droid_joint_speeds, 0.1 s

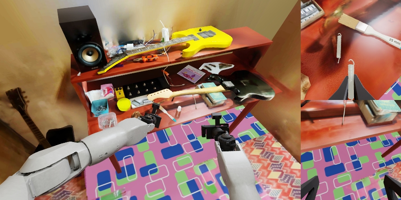R joints 6 -8 -1 98 1 -39 0, 592 -296 127, 78 -10 -61, 0 -99 15, 89. L joints 43 25 -78 -68 72 19 -24, 688 18 56, 64 -26 -73, -36 -93 1, 8. Torso joints -65. Base. Camera 158 57 855, 65 -1 -76, 0 -100 1

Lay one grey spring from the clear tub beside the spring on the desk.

[0.00, 0.00, 0.00, 0.00, 0.00, 0.00, 0.00, 0.01, 0.03, -0.05, -0.01, 0.09, -0.04, -0.03, 0.04, 1.00, 0.000, 0.000, 0.000, 0.00]
